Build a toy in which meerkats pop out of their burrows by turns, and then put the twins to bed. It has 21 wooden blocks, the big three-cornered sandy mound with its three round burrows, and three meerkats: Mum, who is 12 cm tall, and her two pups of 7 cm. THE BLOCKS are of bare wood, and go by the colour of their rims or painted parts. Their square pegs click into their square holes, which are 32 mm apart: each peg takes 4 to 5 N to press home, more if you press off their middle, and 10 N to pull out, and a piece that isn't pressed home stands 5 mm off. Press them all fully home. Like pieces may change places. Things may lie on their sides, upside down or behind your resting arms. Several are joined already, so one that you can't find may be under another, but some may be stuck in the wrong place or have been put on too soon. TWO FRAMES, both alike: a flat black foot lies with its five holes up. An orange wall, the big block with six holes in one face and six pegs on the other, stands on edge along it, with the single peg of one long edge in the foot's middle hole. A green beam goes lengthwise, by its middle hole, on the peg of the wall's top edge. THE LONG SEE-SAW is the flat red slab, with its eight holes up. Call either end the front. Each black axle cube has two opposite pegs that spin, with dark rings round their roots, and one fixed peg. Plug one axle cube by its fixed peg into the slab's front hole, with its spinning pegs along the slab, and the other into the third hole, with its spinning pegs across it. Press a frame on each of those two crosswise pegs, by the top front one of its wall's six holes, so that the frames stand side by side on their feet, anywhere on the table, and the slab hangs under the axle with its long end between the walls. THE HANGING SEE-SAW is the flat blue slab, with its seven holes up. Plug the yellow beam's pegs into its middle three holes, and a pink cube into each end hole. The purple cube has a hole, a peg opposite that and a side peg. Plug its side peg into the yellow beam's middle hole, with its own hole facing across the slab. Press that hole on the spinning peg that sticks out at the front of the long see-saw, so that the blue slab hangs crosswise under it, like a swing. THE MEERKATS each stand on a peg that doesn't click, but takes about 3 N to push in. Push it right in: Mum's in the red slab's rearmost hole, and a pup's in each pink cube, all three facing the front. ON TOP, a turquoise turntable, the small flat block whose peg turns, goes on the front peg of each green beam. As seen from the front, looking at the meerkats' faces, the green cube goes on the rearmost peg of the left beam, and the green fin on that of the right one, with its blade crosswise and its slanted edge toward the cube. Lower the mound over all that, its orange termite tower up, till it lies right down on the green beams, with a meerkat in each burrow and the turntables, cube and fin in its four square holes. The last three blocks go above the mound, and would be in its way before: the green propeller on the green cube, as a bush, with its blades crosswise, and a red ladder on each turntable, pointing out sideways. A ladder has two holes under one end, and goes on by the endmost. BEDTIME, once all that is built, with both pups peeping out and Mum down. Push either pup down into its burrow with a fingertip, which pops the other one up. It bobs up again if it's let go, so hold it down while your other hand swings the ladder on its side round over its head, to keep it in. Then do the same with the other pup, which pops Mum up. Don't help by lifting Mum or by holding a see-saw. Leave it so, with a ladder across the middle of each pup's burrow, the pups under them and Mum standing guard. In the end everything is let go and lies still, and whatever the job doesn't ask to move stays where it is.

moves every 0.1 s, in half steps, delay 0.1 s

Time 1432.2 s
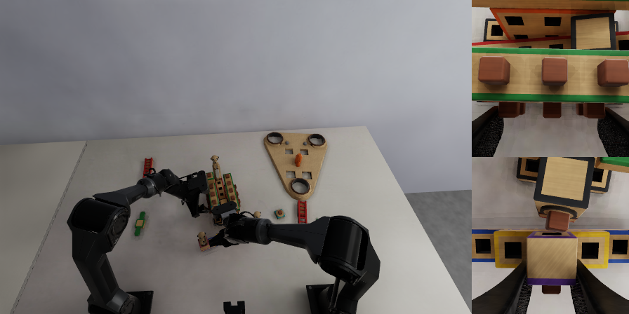C553 R494707324488596526593502537031 L470709360549586513523502403077

R510502500 L491502509
R510502500 L491502509
R509502501 L491502509
R507502500 L493502507
R507502500 L493502507
R504500501 L493502507
R504500501 L493500507
R504500501 L493502507
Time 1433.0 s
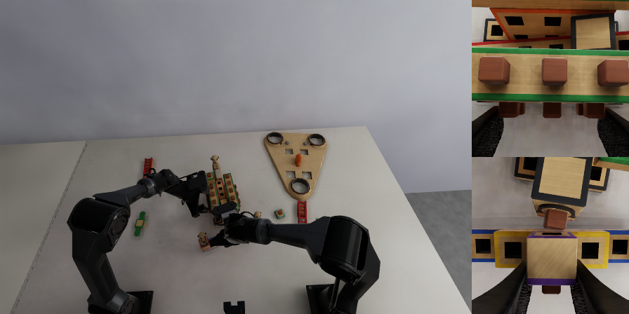C553 R495707323489596526593501537031 L470709360549586513523502403077

L493502507
L494500505
L494500505
L494502505
L494502505
L494500505
R503496502497498500490 L494502505
R506492502494498498490 L494502505500500500490
R508488499492498497490 L493502507
R508484499490500497490 L493504507
R504488501493500500490 L495504506
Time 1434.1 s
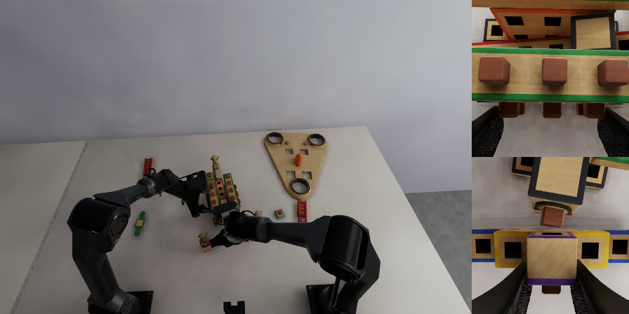C553 R496706323491597523592500538031 L470709360549586513523502403077

R502490501 L495502506
R500492503 L494502505
R499492502 L494502505
R499492502 L494502505
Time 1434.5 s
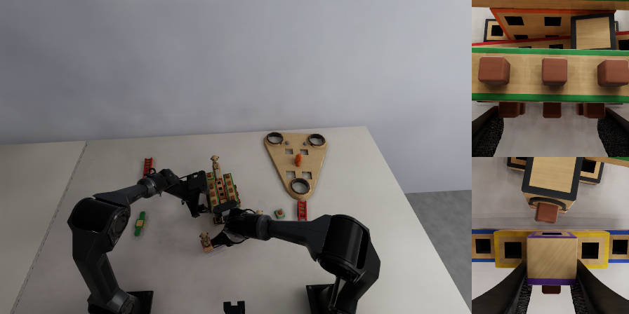C553 R497706323492598521592499538031 L470709360549586513523502403077

R499492502 L495502506
R499492502 L495504506
R499492502 L494502505
R499494502 L494502505
L494502505
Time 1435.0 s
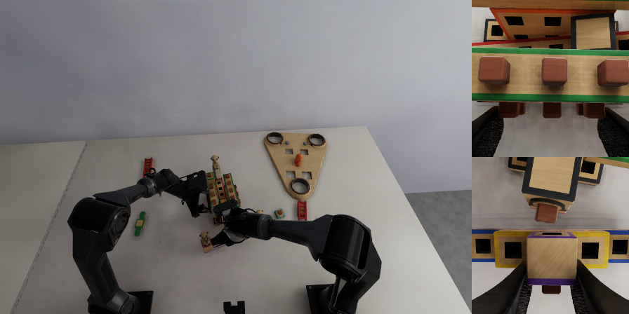C553 R497705323492598520592500538031 L470709360549586513523502403077

L495502506
L495502506
L494502505
L495502504
L495502504
L495502504
L495502504
L495502504
L496502502
L496502502
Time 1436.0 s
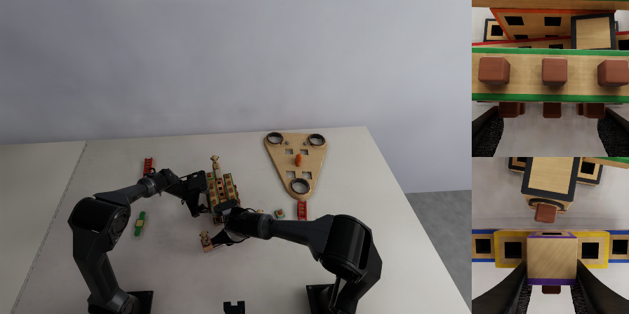C553 R497705323491598520593500538031 L470709360549586513522502403077

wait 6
R495502504502502501490
R493504507
R492502511503502502490 L498500499498500499490
R493504513 L501500496
R493506513504500501490 L501500496498502499490
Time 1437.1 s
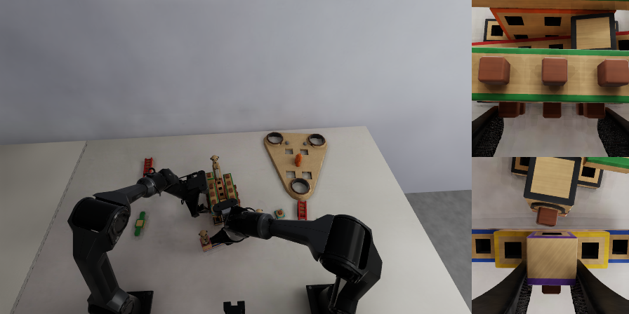C553 R496704324490597521593501538031 L470709360549586512522501403077

R493508513 L502500494
R496508509 L503500492
R497508508 L503502492
R493506507 L502502494
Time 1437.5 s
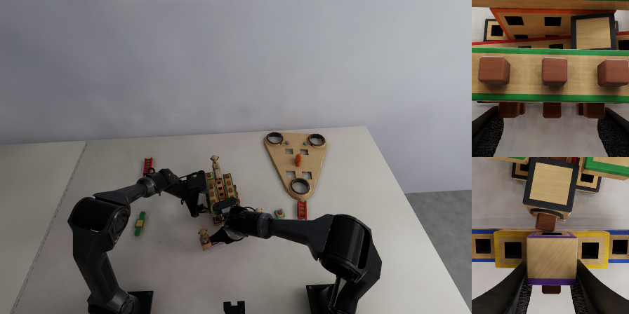C553 R496704325490597522593501538031 L469709360549586512522501402077

R490502507503498502490 L503502492
R487500508 L503502492
R486498509 L505502494
R480496510504498505490 L505502494
R479494512504498505490 L505502494
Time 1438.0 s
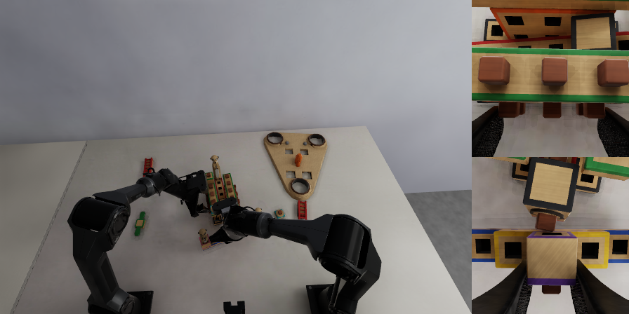C553 R495704325490597522593501538031 L469709360550586512522501403077

R476494512505498506490 L506502492
R475494514505498506490 L506502492
R477496515505498506490 L506502492
R478496516505498506490 L507502490497504500490
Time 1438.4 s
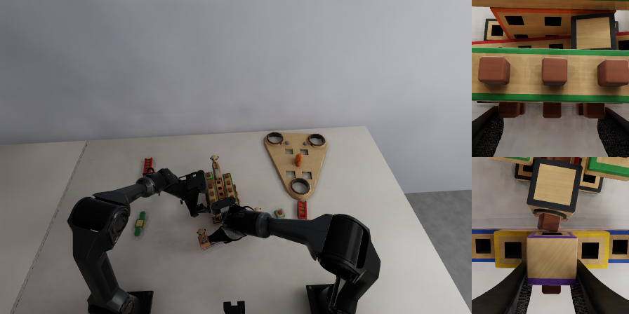C553 R495704325490597521593501537031 L469709360550586513523501403077

R480496518505498506490 L507502490
R481494516505498506490 L506502492
R483494517508496506490 L505502494
R483496517508496506490 L505502494
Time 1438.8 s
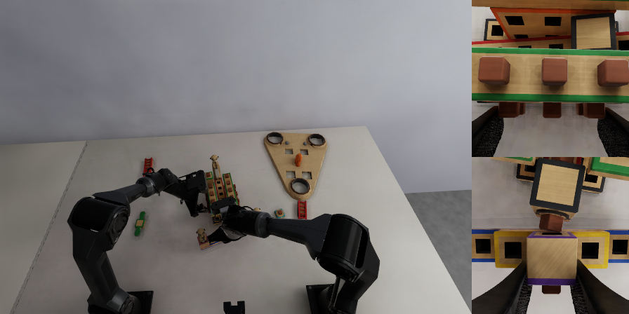C553 R494704325490597521593502537031 L469709360550586513523501403077

R483496517506498505490 L505502494
R483494517506496505490 L505502494
R483496517506496505490 L505502494
R483496517508496506490 L504502495
R484496518508498506490 L504502495
R483494517506498505490 L504502495
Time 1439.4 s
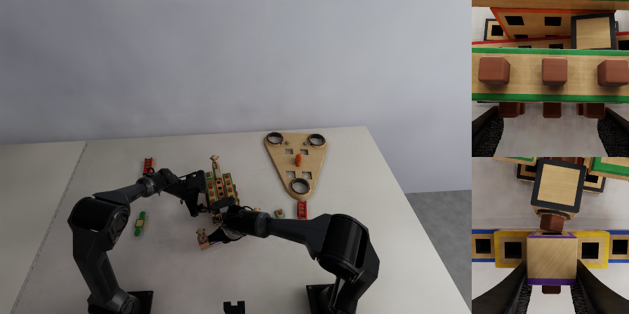C553 R494704325490597521593502537031 L469709360549586513523501403077

R483494517506498505490 L504502495
R484496518508498506490 L504502495
R486496517508498506490 L504502495
R486496517506498505490 L504502495
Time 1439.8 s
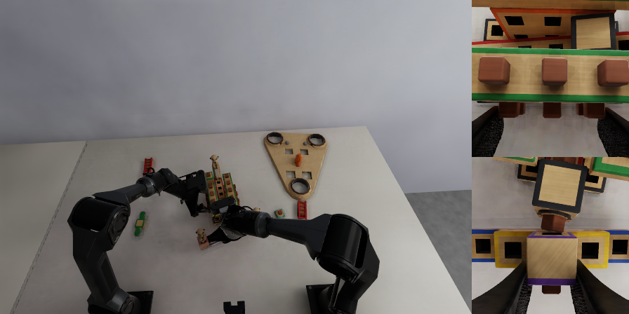C553 R494704325490597521593502537031 L469709360549586513522501403077

R488498513505498504490 L501500498
R491502509504500501490 L499500502500498500490
R495504504503502500490 L498500506
R495504504 L498498506
R496504499 L499498504
R497504498 L498500503
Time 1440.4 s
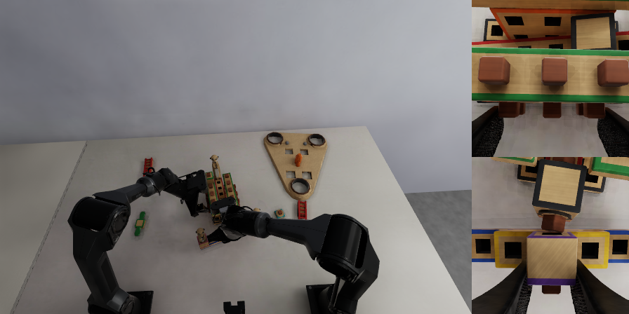C553 R494704325490597521593502536031 L469709360549586512522501403077

R497504498 L496500505
R498504499 L498498503
R498504499 L498498503
R498504499 L498500503
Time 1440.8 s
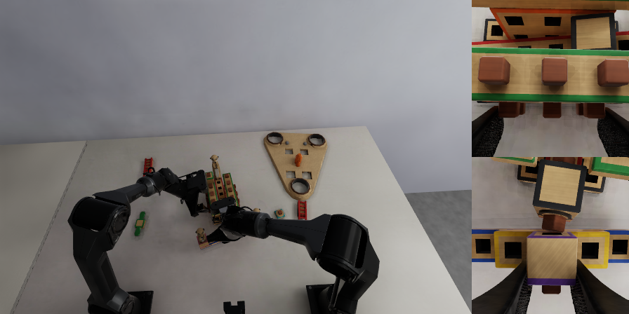C553 R494704325490597522593502536031 L469709360549586512522501402077

R498504499 L498500503
R498504499 L496498505
R498504499 L496500505
R500504500 L498500503
R500504500 L498498503
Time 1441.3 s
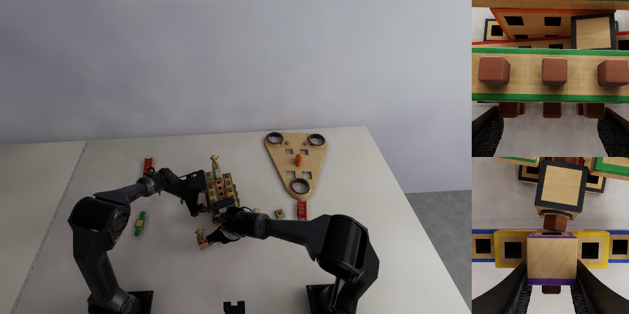C553 R493703324490597523593501536031 L469709360549586512522501402077

L496498505
L498500503
L498500503
L498498503
R506504499500500497490 L496498505
R511506498498500496490 L498498506
R510506500 L496498505500496497490
R508504499 L496498505
R506502499 L496498505
R506502499 L496498505
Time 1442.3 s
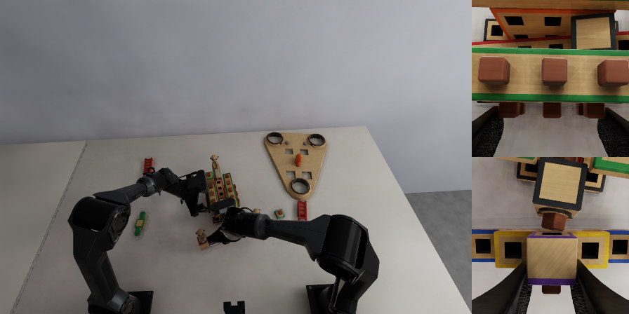C553 R494704324490597523593501537031 L469709360549586512522501402077

R506502499 L496498505
R506502499 L496498505
R506502499 L496498505
R506502499 L498498503
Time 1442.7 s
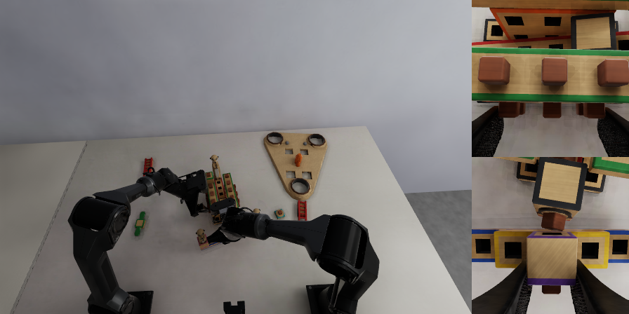C553 R494704324490597523593501537031 L469709361550586512522501402077

R506502499 L500498503
R506502499
R506502499
R504502498
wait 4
R504504498498500499490 L499498502
R508506496 L499498502498498499490
R505506496 L499498502
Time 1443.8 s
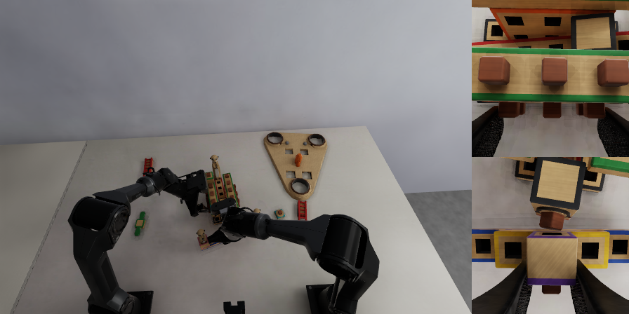C553 R494704324490597522593501537031 L469709361550586512522501402077

R504502498 L499496502497500498490
L500496503
L500496503
L500496503
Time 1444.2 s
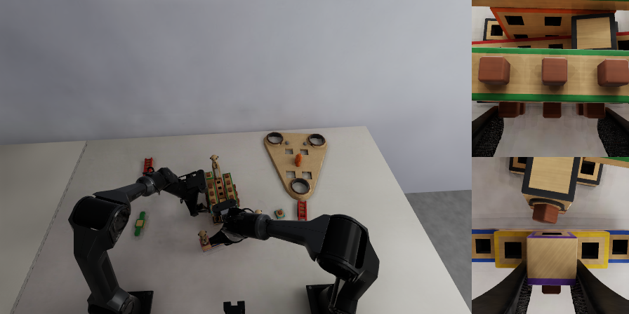C553 R496705324492597521593500537031 L469709361550586511522500402077

L500496503
L500494503
L499496502
L499496502
L500496503
L500496503
L499494502
L499496502
L500496503
L500496503
L499496502
R497504500 L499494502
R494506501502500501490 L500496503
R494504501 L500496503
R494504501 L499494502
R494504501 L499496502
R493504503 L500496503
R492504501 L500496503
R493504500 L499494502
R492504501 L499496502
R493504503 L500496503
R493504503 L500496503
R492504501 L499494502
R493504503 L499496502
R493504500 L500496503
R492504501 L500494503
R491504506 L499496502
R491504509 L499496502
R489504512 L500496500
R487504515503500502490 L502496497
R487504515 L501496496498502499490
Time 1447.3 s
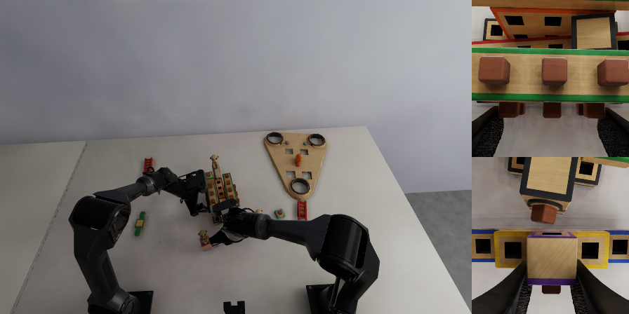C553 R496705324492597521593500536031 L469709361550586511522500402077

R487502515505498504490 L502496494
R488502513505498504490 L502496494
R487502511 L502496494
R485500511 L502496494
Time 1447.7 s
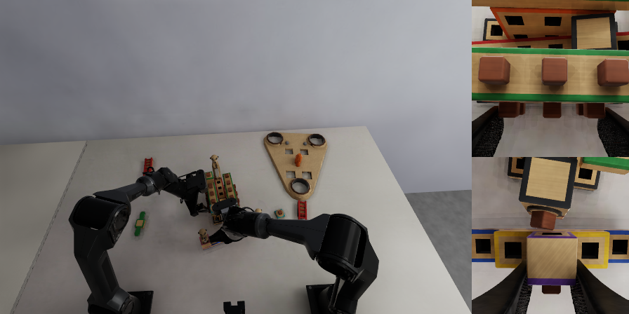C553 R495705325492597522593500536031 L469709361550586511522500402077

R481498509 L502496494
R480496510505498504490 L502496494
R479496509505498504490 L502496494
R477494511505496504490 L502498494
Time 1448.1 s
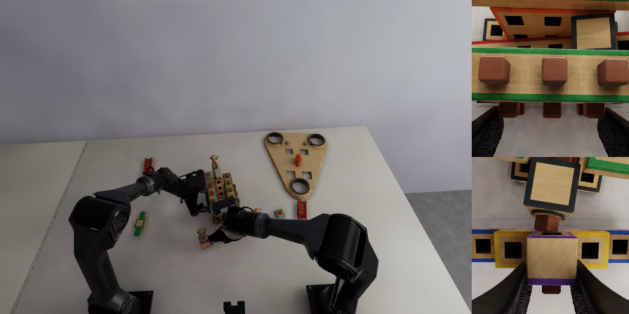C553 R495705325491597522593500536031 L469709361550586511522500402077

R475492511505496506490 L502498494
R475492514505496506490 L504498495
R474492516505498506490 L504498495
R476492517505498506490 L502498494
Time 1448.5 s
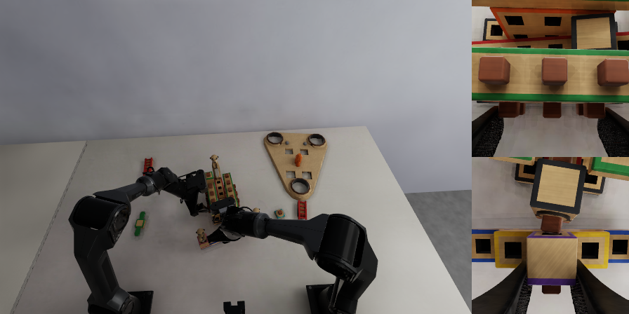C553 R494705325491597523593501537031 L469709361550586511522500403077

R477492518505498506490 L502498494
R477492518505496506490 L503498492
R478492516505496506490 L503498492
R478492516507498507490 L503498492
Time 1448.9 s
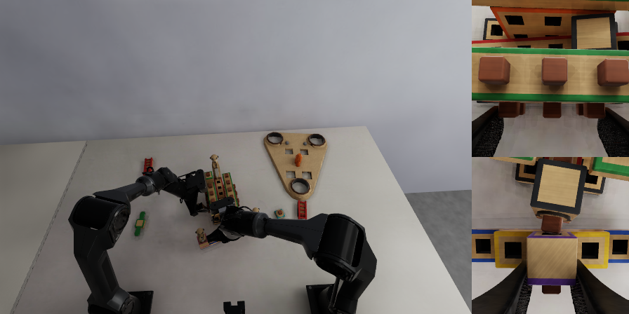C553 R494705325491597522593500537031 L469709361550586511523500403077

R478492516507498507490 L503498492
R478492516507498507490 L503498492
R478492516505498506490 L503498492
R478492516507498507490 L503498492
R478492516507498507490 L502498494
R478492516505498506490 L502498494
R478492516507498507490 L502498494
R478492516507498507490 L502498494
R478492516507498507490 L502498494
R478492516507498507490 L502500494
R478492516507498507490 L502500494
R478492516505498506490 L504500495
R479492515505498506490 L504500495
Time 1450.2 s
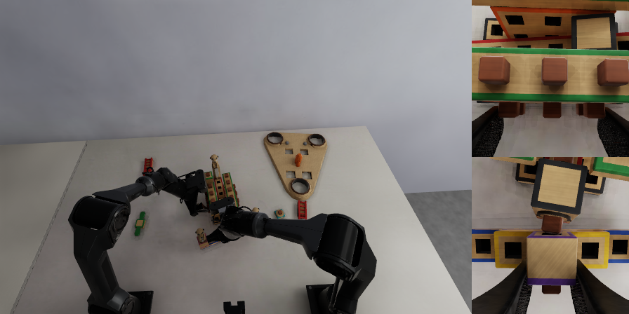C553 R493705325491597523593500537031 L469709361550586511523500403077

R482492514505498506490 L504498495
R483490510504498508490 L504498495
R483490510504498508490 L504500495
R483490510505496506490 L504500495
R483490510505496506490 L504500495
R484490508504498508490 L504500495
R484490508504498508490 L504498495
R483490510505496506490 L504498495
R483490510505496506490 L504500495
R484490508504496508490 L504500495
R484490508504496505490 L504498495
R483490513501502506490 L505498494498504499490
R481488516496508505490 L505498494
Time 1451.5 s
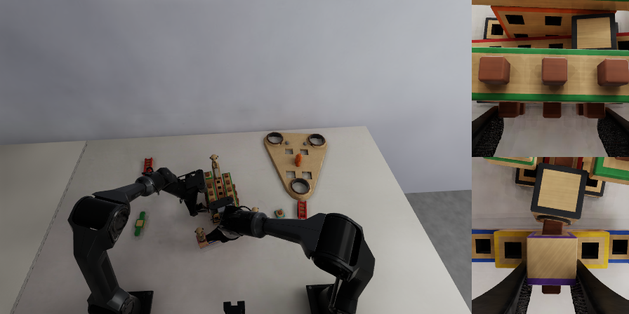C553 R493705326491597523593500536031 L468709361550586512523499403077

R482488514493512503490 L506498492497506500490
R485488514490516500490 L507498490496506499490
R489490515488516499490 L508498489496506499490
R492490514488514499490 L509498487496508499490
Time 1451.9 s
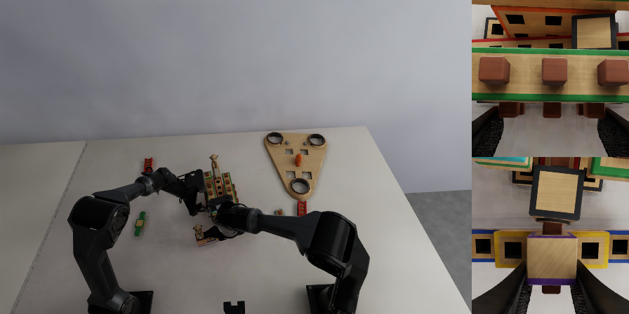C553 R492704326495598518595500530031 L468709361550586512523500403077

R491490516492512501490 L509498484496508499490
R491492516494508501490 L509498484496508499490
R492492514 L509498484496508499490
R493492513 L509498484496508499490
